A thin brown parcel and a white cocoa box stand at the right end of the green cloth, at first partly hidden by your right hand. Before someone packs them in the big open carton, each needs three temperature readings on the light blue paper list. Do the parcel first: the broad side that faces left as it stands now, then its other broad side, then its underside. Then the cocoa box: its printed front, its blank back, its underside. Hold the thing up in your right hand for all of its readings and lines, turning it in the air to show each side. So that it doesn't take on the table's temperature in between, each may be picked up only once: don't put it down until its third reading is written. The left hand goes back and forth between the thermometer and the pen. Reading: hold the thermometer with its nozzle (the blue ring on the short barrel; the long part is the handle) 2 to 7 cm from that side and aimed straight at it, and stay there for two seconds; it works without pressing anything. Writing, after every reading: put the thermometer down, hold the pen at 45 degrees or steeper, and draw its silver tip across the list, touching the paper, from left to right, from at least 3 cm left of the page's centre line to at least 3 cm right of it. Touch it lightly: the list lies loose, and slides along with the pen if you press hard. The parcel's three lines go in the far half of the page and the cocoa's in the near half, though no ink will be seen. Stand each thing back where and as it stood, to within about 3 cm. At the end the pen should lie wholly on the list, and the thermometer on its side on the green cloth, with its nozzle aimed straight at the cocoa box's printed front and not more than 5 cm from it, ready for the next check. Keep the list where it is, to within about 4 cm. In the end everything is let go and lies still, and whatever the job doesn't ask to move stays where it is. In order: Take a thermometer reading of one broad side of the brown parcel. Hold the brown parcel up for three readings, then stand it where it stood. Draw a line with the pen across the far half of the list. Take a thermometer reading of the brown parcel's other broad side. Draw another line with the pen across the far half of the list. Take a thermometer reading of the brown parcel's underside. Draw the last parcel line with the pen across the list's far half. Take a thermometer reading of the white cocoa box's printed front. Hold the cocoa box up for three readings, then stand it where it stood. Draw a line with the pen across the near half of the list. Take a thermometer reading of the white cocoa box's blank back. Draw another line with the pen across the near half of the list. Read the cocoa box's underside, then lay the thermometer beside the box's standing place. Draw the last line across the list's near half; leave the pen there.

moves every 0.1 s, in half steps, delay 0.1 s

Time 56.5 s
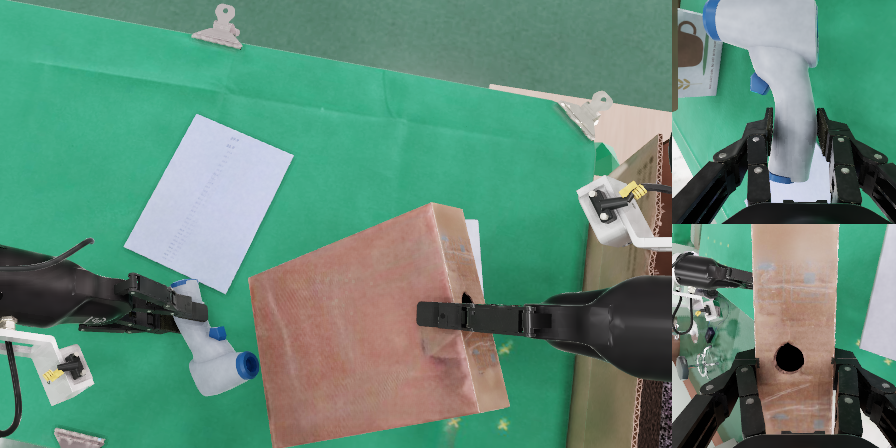C572 R524655275426565515567573513047e586574214 L461710284570571497430568477036e385612243

hold
hold
hold
hold
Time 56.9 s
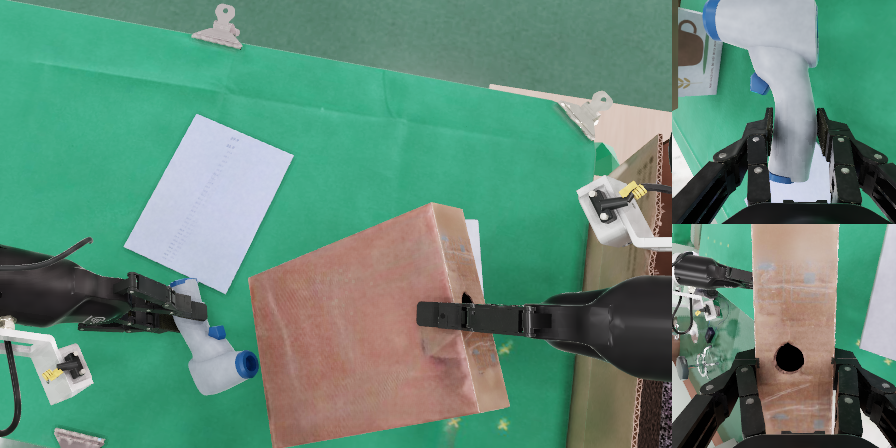C572 R524655275426565515567573513047e586574214 L461710284570571497430568477036e384612243

hold
hold
hold
hold
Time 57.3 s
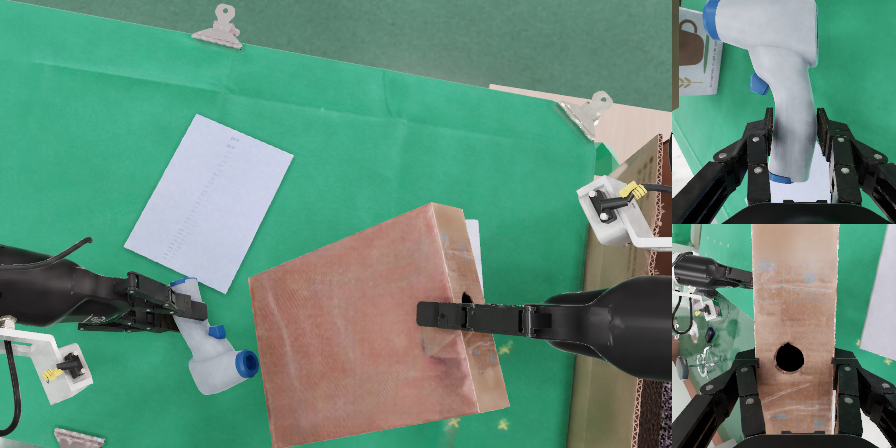C572 R524655275426565515567573513047e586574214 L461710284570571497430568477036e384612243

hold
hold
hold
R509496522500510504490 L510506497495498504490
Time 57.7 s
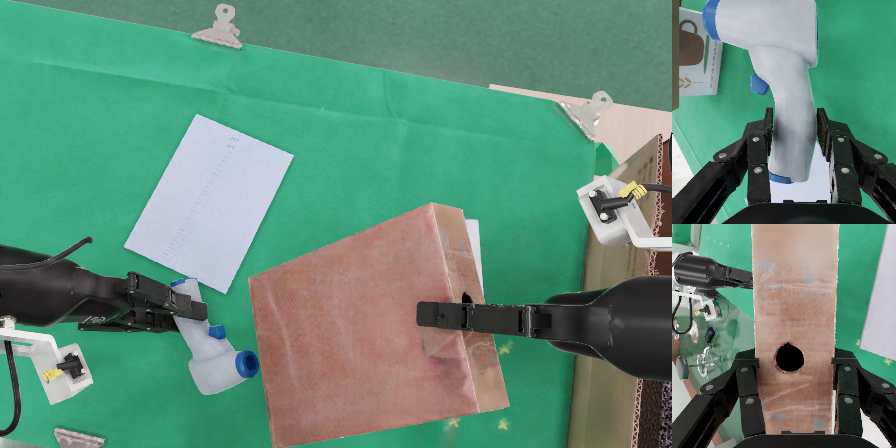C572 R524655275426565515567573513047e586575214 L461710284570571497430568477036e384612243

R518492547498520510490 L520512495489494510490
R533480568497530508490 L538518491479486521490
R538470573497532504490 L550520489472480529490
R551448569501526493490 L556520491472478534490
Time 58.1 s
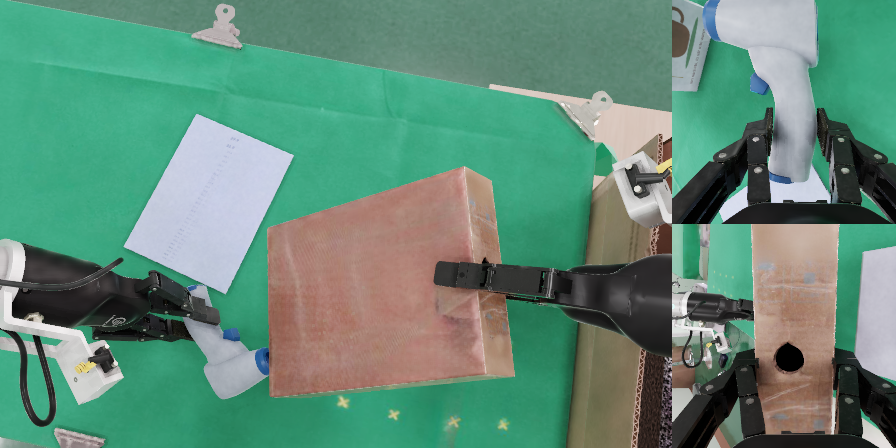C572 R529653285426563525565576500047e586575214 L466713282562578493427555460036e387611245

R558432561499520485490 L552520493473476535490
R561424548501512475490 L546524493475476536490
R562422541500506469490 L542528491475474536490
R566420535502500463490 L528532493481480529490
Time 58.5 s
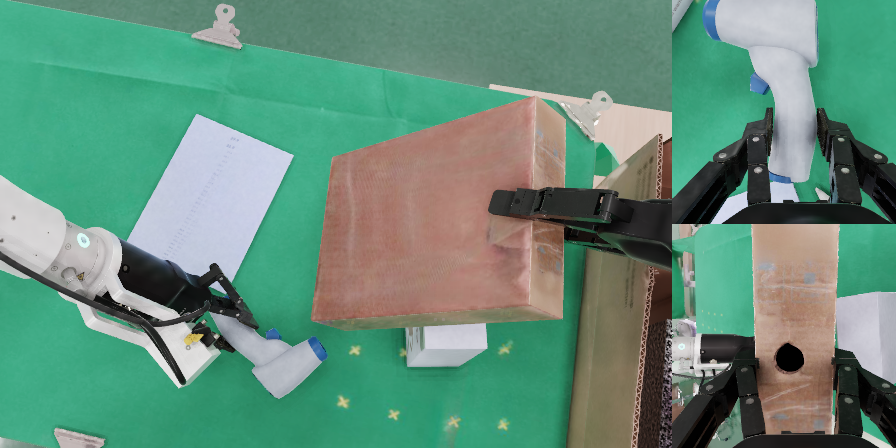C572 R541641295438571533573568490047e586562213 L475717280543589486428524435036e400608254

R567422532502498459490 L518532496488486521490
R565436528500498455490 L506528499495492513490
R562448528502498454490 L504522500
R559478529500500455490 L500518504
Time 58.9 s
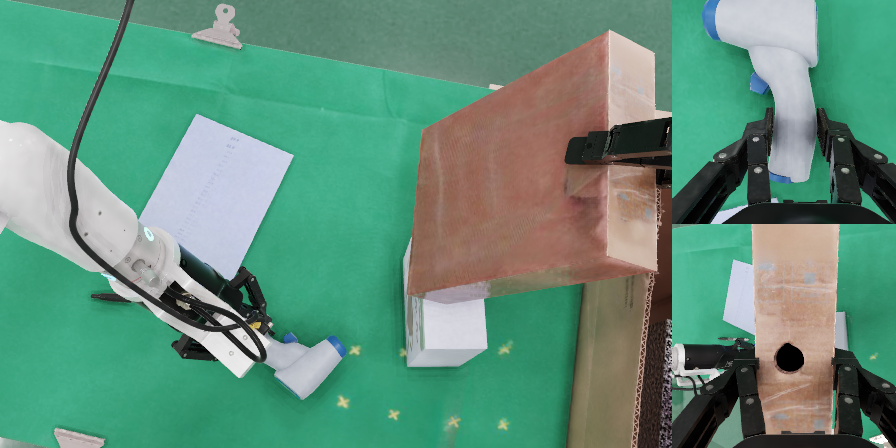C572 R554627301461586533589544490047e578545219 L478723279533593482433509427036e415607258

R556502533500502453490 L496514502
R546544535497504457490 L501508502500500500521
R537568540498506463490 L501504502500500500521
R529590537497506470490 L493470508500498500518
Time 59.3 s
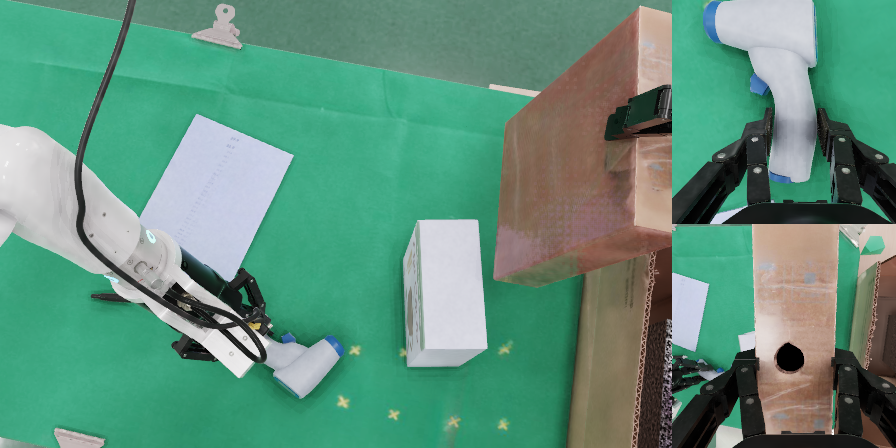C572 R563631307489594532598517486047e571537222 L477725279532593482433509427044e415607258

R520596532496506478490 L478442515502498499506
R512596530495506485490 L433436532499480498500
R510596529494506487490 L397444539496460500500
R509576522495506489490 L370466543494450501489
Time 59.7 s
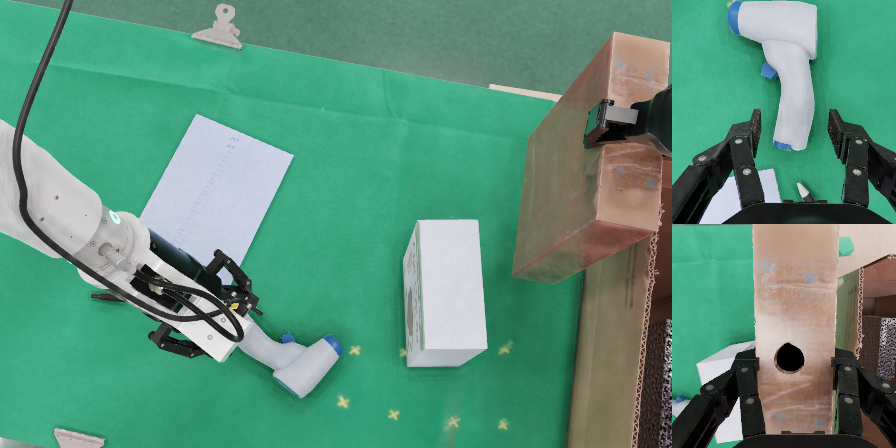C572 R566650313503596529598503480047e565543230 L471715282536592484441509419056e405604258

R506556517497502493490 L370484539492450497489
R506526513 L373512540489446496480
R505510506 L383528543488442495486
R504500505 L436540524493458495486
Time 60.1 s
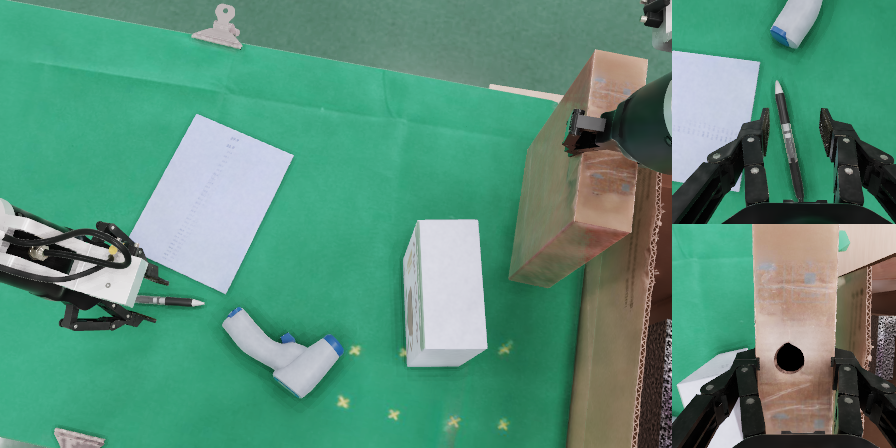C572 R566660316506596527598500478047e560550235 L445713290542590492476503403039e386602251

R506498504 L483544511496476497492
R508498503 L508526503499492498500
R509498505 L504510505
R509498505 L502502504
